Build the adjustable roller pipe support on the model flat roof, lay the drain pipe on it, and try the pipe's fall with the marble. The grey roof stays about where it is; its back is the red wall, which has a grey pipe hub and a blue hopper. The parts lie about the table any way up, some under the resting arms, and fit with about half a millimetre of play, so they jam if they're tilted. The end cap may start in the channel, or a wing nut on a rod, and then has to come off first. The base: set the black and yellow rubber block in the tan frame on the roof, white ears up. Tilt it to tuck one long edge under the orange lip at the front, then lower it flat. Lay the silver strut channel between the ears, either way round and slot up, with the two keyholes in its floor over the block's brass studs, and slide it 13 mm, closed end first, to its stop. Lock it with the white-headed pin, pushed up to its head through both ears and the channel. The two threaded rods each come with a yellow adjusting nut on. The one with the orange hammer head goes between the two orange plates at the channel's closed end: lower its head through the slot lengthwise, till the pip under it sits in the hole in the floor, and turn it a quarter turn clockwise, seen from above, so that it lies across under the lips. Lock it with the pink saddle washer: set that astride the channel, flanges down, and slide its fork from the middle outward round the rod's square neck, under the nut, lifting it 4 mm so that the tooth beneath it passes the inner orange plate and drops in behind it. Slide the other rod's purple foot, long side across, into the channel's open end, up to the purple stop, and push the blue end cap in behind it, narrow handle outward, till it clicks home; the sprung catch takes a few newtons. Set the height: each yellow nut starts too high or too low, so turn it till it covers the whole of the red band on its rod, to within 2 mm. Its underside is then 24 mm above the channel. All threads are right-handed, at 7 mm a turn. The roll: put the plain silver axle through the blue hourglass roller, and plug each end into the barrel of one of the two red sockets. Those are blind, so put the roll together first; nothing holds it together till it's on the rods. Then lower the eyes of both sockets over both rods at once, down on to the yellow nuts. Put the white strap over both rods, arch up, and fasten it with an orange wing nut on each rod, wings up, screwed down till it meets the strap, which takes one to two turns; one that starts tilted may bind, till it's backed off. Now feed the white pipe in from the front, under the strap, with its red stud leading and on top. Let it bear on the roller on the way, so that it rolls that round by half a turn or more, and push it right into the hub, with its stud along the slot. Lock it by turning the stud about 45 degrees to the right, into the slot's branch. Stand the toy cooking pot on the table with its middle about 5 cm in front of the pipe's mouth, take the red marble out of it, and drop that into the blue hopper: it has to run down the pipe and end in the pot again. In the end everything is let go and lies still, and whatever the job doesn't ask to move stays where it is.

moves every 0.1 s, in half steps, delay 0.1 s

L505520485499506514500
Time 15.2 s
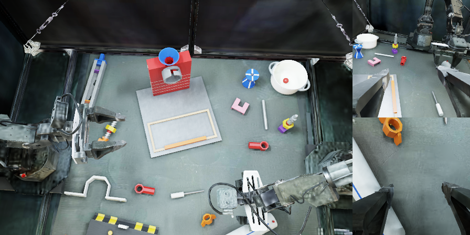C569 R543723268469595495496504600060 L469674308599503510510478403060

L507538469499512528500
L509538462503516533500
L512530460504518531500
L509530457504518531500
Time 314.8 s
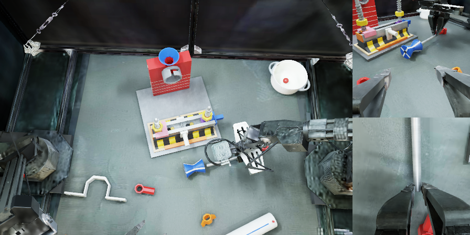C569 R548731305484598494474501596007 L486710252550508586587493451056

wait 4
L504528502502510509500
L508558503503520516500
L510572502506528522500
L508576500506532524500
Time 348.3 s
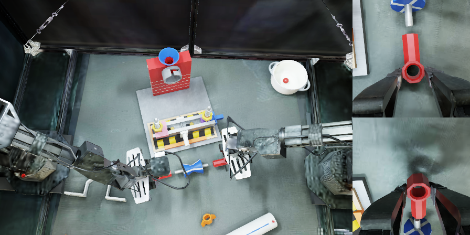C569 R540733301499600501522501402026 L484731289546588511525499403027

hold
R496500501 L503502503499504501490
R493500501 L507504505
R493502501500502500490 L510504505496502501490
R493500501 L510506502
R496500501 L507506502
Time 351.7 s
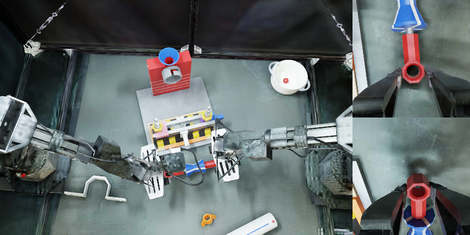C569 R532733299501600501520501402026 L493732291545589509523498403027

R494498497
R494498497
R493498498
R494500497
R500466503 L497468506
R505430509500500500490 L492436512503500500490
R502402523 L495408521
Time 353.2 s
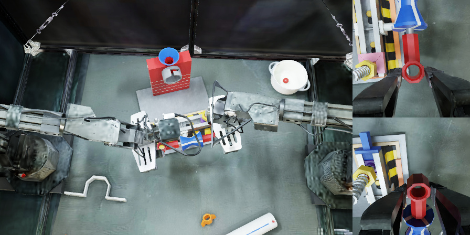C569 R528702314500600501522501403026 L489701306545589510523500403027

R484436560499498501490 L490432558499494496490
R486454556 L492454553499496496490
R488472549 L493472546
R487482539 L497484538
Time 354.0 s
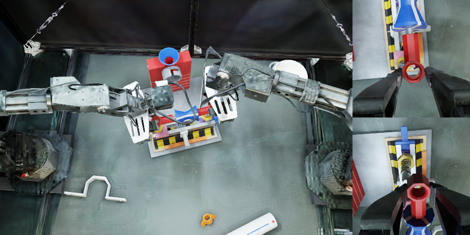C569 R525692329500600500522500403026 L485691320545589511525499403027

R489494518 L495506513
R489494515 L494506511
R491494511 L495506507
R491498505498496504490 L503506506
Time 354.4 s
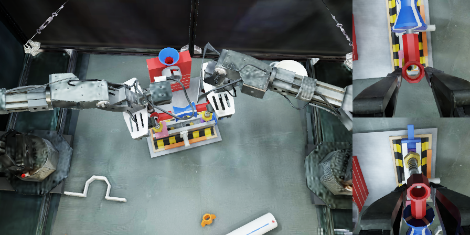C569 R524693332500600500522500403026 L484691323545589511525499403027

R493502504 L504506507
R493500501 L504506504
L504506502
R500496503 L503504500
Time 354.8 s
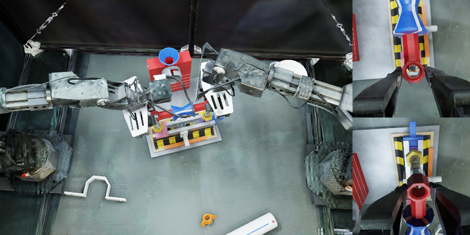C569 R522693332499600500523500403026 L485692324545589511525499403027

L503504500
L503504500
L503504500
hold
R499496499
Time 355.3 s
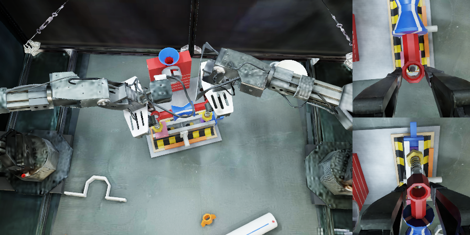C569 R523693332499600500524500403026 L485692324545589511525499403027

hold
R497496497
R499498496
hold
R500502494 L500508497
R502506493501498501490 L503516494500502503490
R503510494 L502518496
R503512494 L499520499
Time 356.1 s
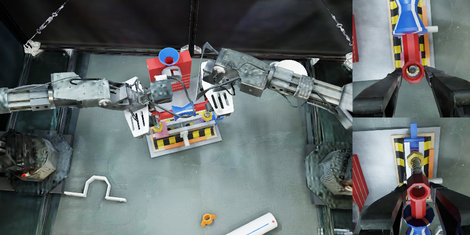C569 R523694332499600500524500403026 L485693324545589510526498403027

R503506494 L499514499
R502504493 L499512499
R503506494 L499512499503500500490
R505508493 L497512497
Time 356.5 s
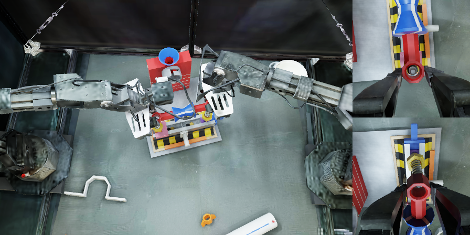C569 R523696332499600500524500403026 L485695324545589510525499403027

R500506494 L496510496
R500502494501500501490 L497510497
R500502494 L497508497
R500502494 L497506497
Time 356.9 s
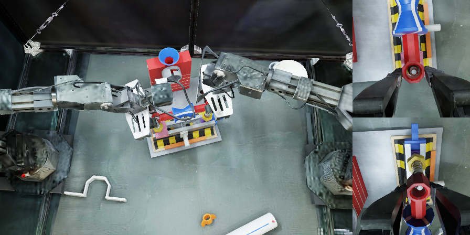C569 R523698333498600500524501403026 L485697324545589511526499403027

R502500493 L497504497
R500498494 L499502496
R500498492 L497504494
R502498493 L497502497
R502498493 L497502494
R500496494 L499502496
R502498496 L497502497
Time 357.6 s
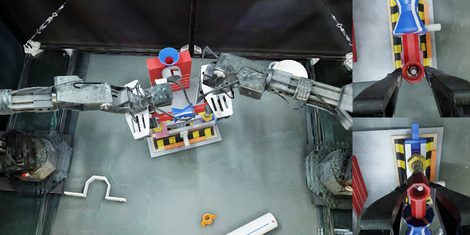C569 R523698332498600501524501403026 L485697324545589511526499403027

R500498494
R501496499
hold
hold
L497504500
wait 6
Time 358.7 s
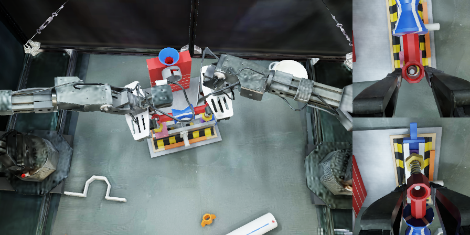C569 R523697332498600501524501403026 L485697323545589511525499403027

R500504500501500501490 L500504503
R498508504 L501506504
R498512504 L503508506
R498514504 L503510506499498499490
R499518501 L503508506
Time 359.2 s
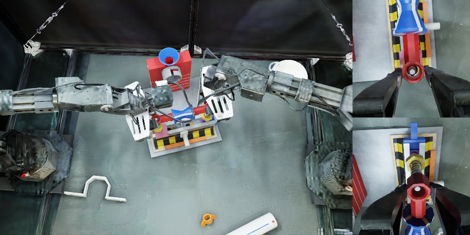C569 R523699332497600501524502403026 L485698323545589511525499403027

R500520503 L504508507
R500520503 L502508509
R498520504499500499490 L504508507
R498524504 L504508507
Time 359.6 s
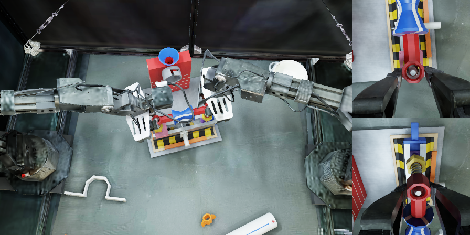C569 R523700332496600502524502403026 L485700324545589511526499403027

R498526504 L503508506
R499528501 L501512507
R498532504 L501514507
R500532503 L501514507
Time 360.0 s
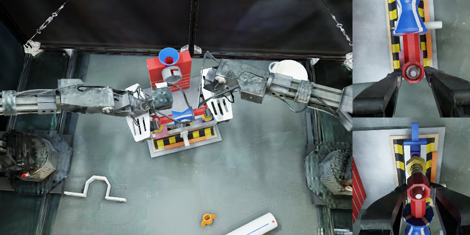C569 R523702332496600502524503403026 L485702324545589511526499403027

R500534503 L502512509
R500532503 L503514506
R501534504 L502514509
R500534503 L501514507
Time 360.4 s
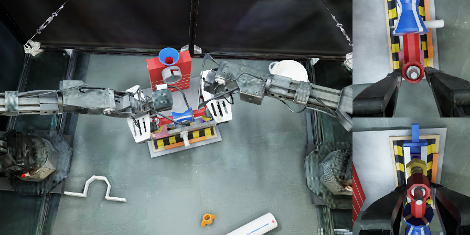C569 R523704332496600502524503403026 L485704324545589511526499403027

R500532503 L501514507
R500534503 L503514506
R500532503 L501514507
R500534503 L501514507
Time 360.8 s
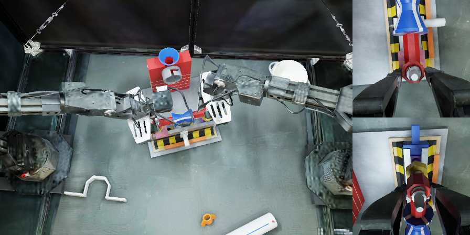C569 R523706332496600502524503403026 L485707324545589511526499403027

R503534503496500496490 L501514507
R503532503496502496490 L498514507501498501490
R504532502497502494490 L497514506
R504528502497500494490 L498512504
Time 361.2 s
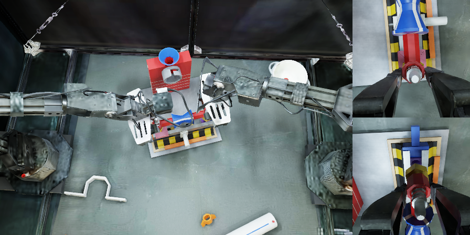C569 R523708332496600501524502403026 L485709324545589511526499403027

R500500500500500500490 L500500500
L500500500
hold
hold
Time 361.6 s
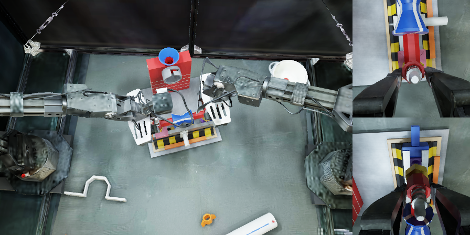C569 R523708332496600501524502403026 L485709324545589512526499403027

hold
R500504503
R503510506497498500490
R501512501
R501512499497498503490
R501512499
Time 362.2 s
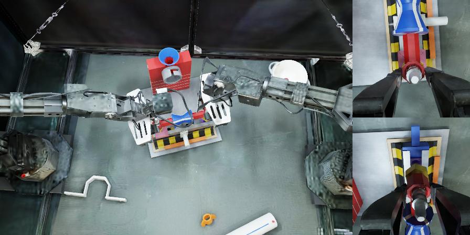C569 R523709332495600501524502403026 L485709324545589512526499403027

R503510500
R501508499
R501506501
R503506500
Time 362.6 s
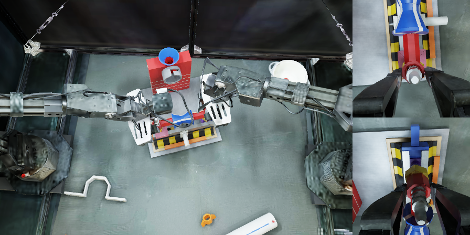C569 R523709332494600500524502403026 L485709324545589512526499403027

R503508500
R501506501
R503508500
R501506501
R503506500
hold
R501504501
R501504501
hold
R501504499 L500504500
R501504499
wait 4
R501502501500500497518 L501502501500500500518
R500502500500500497518 L501502501500500500518
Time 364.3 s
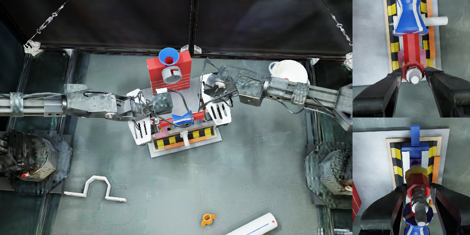C569 R523710332494600500525501403028 L485709324545589512526499404028

R500502500499500499515 L500502500500500500515
R496492504 L501496501
R498494507 L501496501
R498492507 L501496501
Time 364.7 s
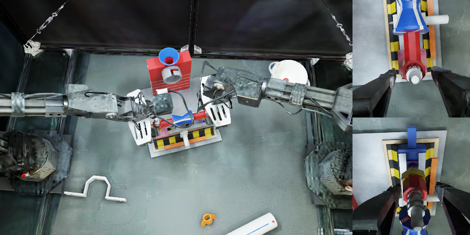C569 R523711331495600499525500403043 L484709324544589512526500403043

R497492506 L503494503
R500456506503500503500 L492464497500500497500
R500420506 L482430492499502496500
R501406504503500506500 L479414489500502494500
R501410504504500507500 L479416489502502493500
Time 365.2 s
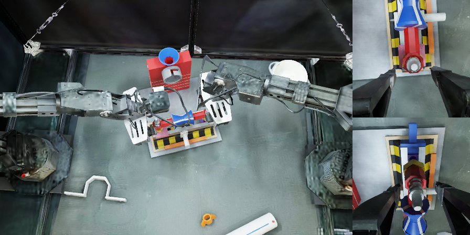C569 R522702331495600499526501403043 L481702323544589511526499404043

R500428497505496506500 L474442483500504497500
R498440489508494503500 L469468477499506501500
R507458478514486498500 L459492461500512506496
R516470470522478494500 L449512446498516510500
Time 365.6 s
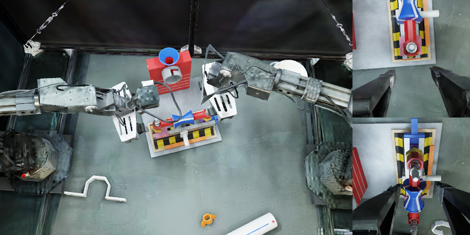C569 R523693331493600503528504404043 L476695321544589511526499403043

R524484476523478493500 L443526443497518511493
R528498483522480488500 L442538445498518513495
R527504491519484488500 L447540451498516513500
R523498487522480491500 L447542451498516513494
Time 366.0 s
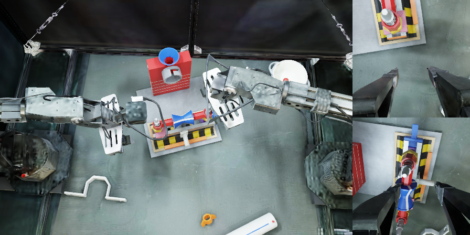C569 R526690327498599516541516410043 L466701312539592505516499401036

R521490478523476493500 L444542451496516514494
R517488474523476495500 L444542451495516513500
R518490475522476494506 L444542451495518513500
R521492481523478493506 L443544452496518514500
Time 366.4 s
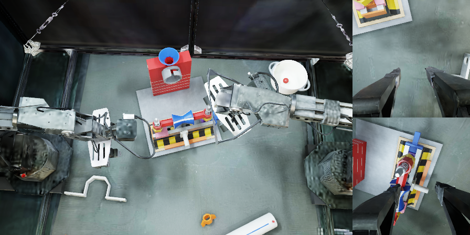C569 R529688323498596529553526419045 L456708304533595500508498400031

R521494481523478493500 L444542453496516514500
R519496483523478493500 L441542453496516514495
R521494481523478493500 L438544456495516513495
R519494483523478493500 L441542459495516513500
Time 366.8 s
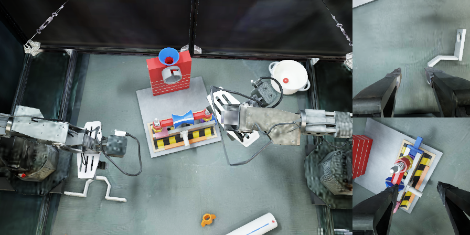C569 R532687320496591541564534431048 L447715296526597496499496400027

R522494480526476490500 L442544466495512515500
R524494479530472489500 L442546469496512517500
R527492476533468489500 L460532480498508513500
R527490476534468490500 L479516489498504507500
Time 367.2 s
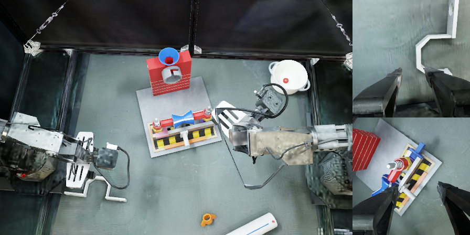C569 R535685316493584555575540448048 L438721292518598492492493401027

R527492476533468489505 L492508494
R525492477533468489505 L496506496
R527494479534468490505 L497504497
R525492477536466489500 L496504496
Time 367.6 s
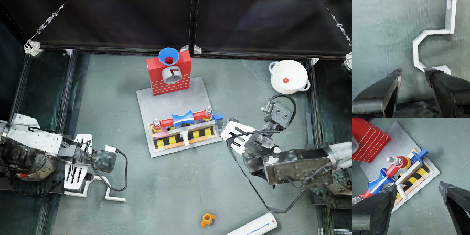C569 R539683312486574566584544469053 L438721291518598492493493401027

R525492477536468489500 L497504497
R524492479536468489500 L496504498
R524494479536468489500 L497504500
R524494479536466489500
